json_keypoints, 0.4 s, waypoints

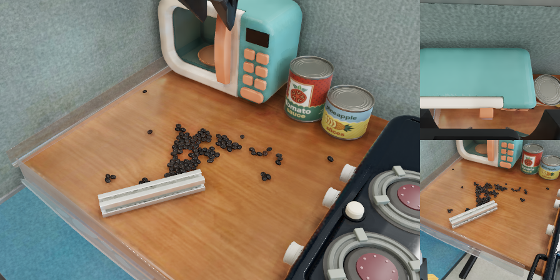R 479 111 152, 64 4 -77, 6 -100 0, 46. Camera 51 -240 393, 58 49 -65, 64 -77 -1
{"arm": {"points": [402.0, 106.9, 244.0, 476.8, 144.1, 151.7, 480.6, 78.2, 151.8]}}

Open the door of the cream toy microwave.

{"arm": {"points": [422.3, 112.4, 218.6, 497.4, 149.4, 126.6, 501.0, 83.7, 126.7]}}
